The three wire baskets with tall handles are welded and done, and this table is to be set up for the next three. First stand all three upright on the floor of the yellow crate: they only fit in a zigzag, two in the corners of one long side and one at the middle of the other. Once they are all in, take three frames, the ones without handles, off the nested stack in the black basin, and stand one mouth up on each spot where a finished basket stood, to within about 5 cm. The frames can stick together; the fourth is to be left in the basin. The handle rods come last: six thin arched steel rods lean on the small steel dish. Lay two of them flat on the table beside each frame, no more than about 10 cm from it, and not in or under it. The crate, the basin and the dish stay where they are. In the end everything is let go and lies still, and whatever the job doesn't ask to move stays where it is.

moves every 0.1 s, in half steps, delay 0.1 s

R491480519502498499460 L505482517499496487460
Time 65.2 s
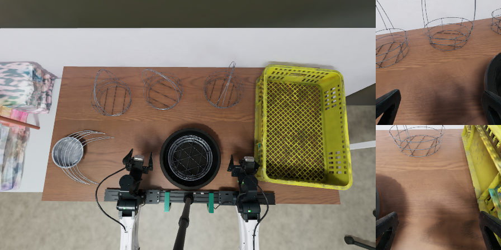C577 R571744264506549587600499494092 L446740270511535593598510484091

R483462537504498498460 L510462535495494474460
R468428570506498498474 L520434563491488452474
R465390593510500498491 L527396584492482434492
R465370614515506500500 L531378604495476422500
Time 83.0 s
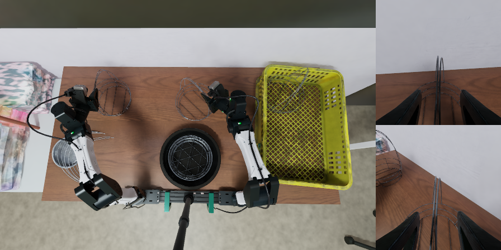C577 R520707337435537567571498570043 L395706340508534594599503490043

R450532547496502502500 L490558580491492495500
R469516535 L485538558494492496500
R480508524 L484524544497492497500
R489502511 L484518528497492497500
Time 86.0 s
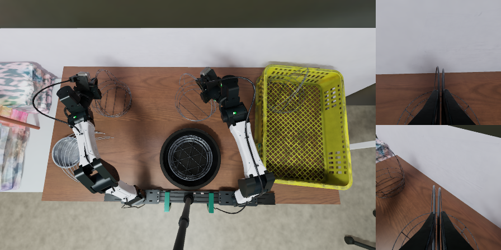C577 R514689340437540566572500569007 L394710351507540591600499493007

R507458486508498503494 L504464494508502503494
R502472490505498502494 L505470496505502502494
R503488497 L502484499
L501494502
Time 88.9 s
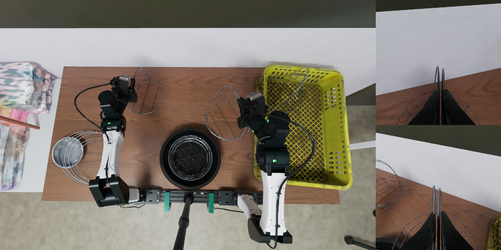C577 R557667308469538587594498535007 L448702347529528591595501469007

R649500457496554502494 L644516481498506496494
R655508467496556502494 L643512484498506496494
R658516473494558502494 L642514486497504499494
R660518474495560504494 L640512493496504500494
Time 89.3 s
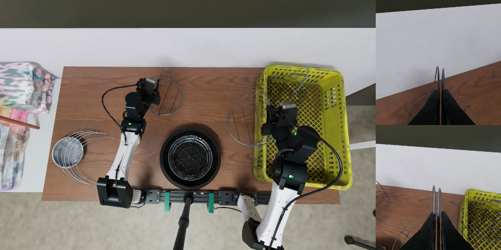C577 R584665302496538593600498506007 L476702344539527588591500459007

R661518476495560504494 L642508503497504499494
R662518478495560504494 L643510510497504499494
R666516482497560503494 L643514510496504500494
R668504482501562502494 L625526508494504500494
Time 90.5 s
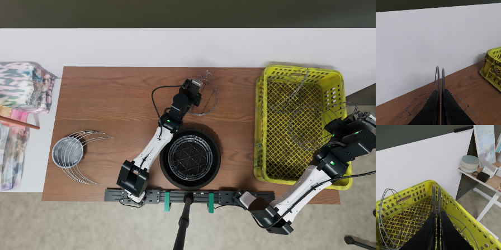C577 R658680295565535567572498431007 L516706344550524583586500449007

R580658521492518512494 L497562499491496504494
R570626538495512509494 L498558496491496504494
R560600551496510506494 L500558496489496505494
R547584545496508506494 L498558496489496505494
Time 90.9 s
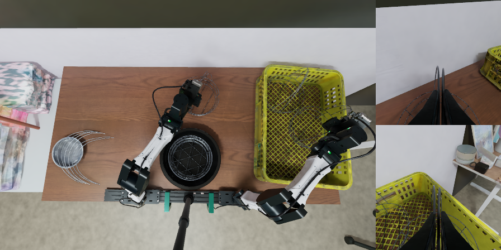C577 R669697301566538564570499428007 L516707344550524583586500449007

R539568540497508503494 L497550499491496504494
R523536525502506499494 L499536498493498505494
R511516517505506496494 L501536497493498505494
R502508510505504496494 L501536497493498505538
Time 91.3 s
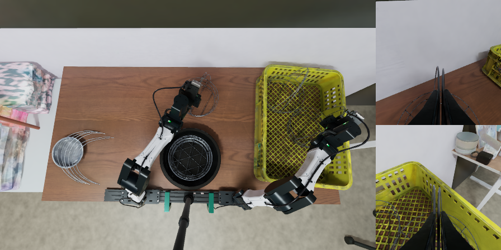C577 R674707305567539563568499427007 L515709344548524584587500451013

R499516507 L501534497493500505538
R495528504 L502526499495500504523
R493532505498504505494
R493532503498504505494 L504486498
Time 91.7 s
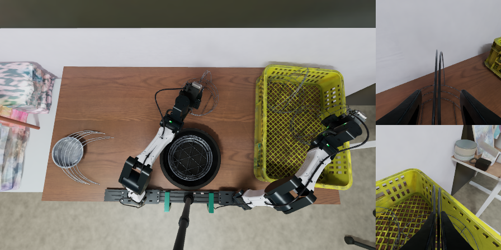C577 R675706305568537563568499427007 L515715344547529583587500451043

R493534503498504505494 L502484499
R493532503498504505494 L502484499
R493532503496504506494 L500486500
R494526502497502503494 L500486500
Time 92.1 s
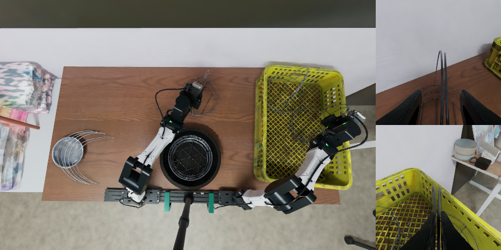C577 R674708305568538562568499426007 L516715344547529583587500451043

R498516501 L500486500
R500508500498502501538 L500486500
R500506500498500501538 L500486500
R500504500498500501523 L500486500
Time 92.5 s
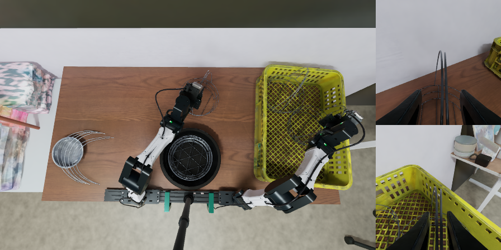C577 R674709305569539562567499426043 L516715344547529583587500451043

R500504500 L500486500
L500486500
L500486500
L500488500
L500488500
L500488500
L500488500
L500488500
L500488500
L500488500
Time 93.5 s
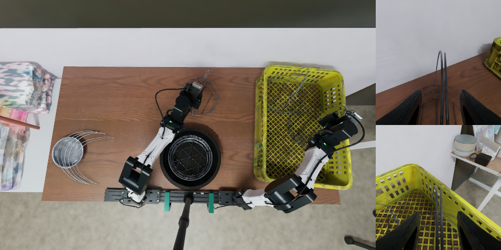C577 R674710305568540561567499426043 L516715344547529583587500451043

L500490500
L500494500
hold
hold
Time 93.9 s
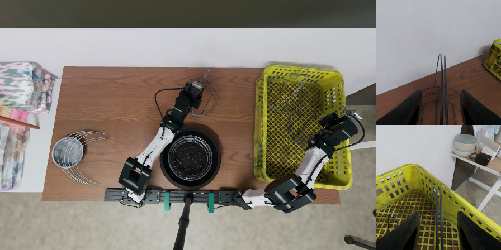C577 R674710305568540561567499426043 L516713344547528584587500451043

hold
R494482496 L497482493
R490464491 L492464486
R479428485 L484434472500502500500
R472382479508500492500 L479410461
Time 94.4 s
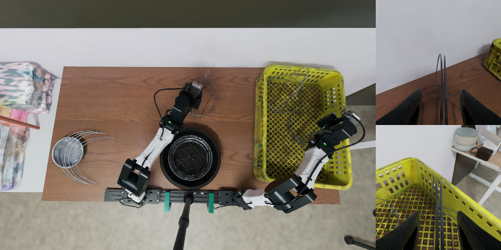C577 R673713304566547559567499426043 L515710342547530583587500451043

R437364485516498491500 L474430428495506504488
R408366493523498493500 L469464400489510509488
R372404504524498501500 L469512370481518517495
R353454505522498510500 L470562352471522523500
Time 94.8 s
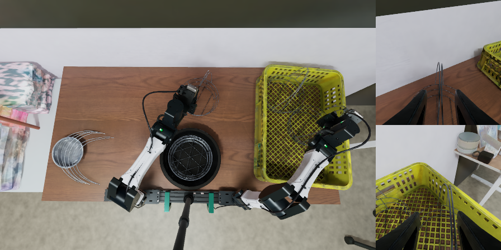C577 R660697304565541564570502428043 L508694327548532582586501449032

R346494504518500518500 L472588345466526527500
R348504501518500523500 L472592345466526527500
R350500498520500522500 L471584343468526527500
R351492497522500521500 L471580343468526527500
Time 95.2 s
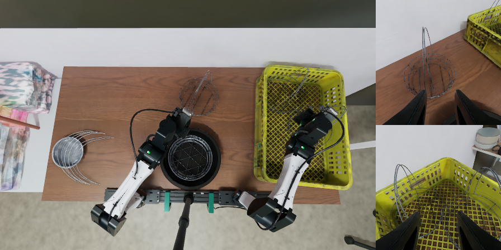C577 R628698309555543572574515435043 L501703296552553567577504437032

R353492496520500522500 L472580345468526527500
R356496498518498523500 L470580346468524527500
R358498499519498525500 L468580346468524527500
R360500498519496525500 L466580347468522527500
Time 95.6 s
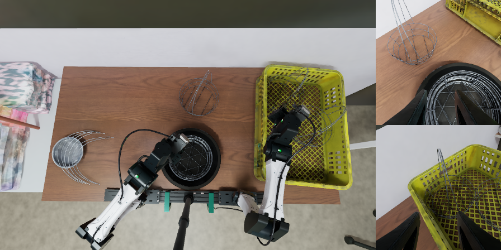C577 R604698312545543578577526442043 L496708272553567552568503427032

R362500497517496525500 L471574378471516523500
R364500496515496526500 L477568408474508522500
R365498498515496526500 L485558454481500517500
R365500498515496526500 L490554482484494513500
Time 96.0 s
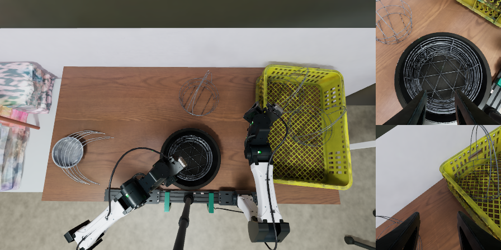C577 R573699315529543586579540454043 L493712253553575540559501419032

R366500502513496527500 L493550499488492512500
R367504508512496528500 L493550499486494512500
R365500515512496528500 L492550497488496512500
R364482518517496530500 L494548496488496512500
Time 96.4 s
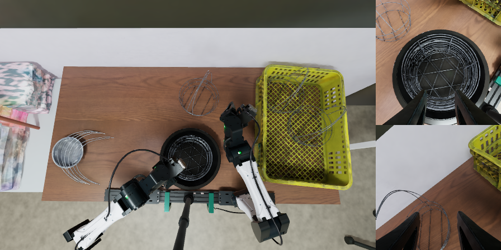C577 R547704316515545588579549462043 L492714253552576539560501420032

R366470521519498531500 L495538498489496511500
R369472524517500530500 L498522501493498505500
R398486547515502526500 L500514500
R425494568514504522500 L500508500
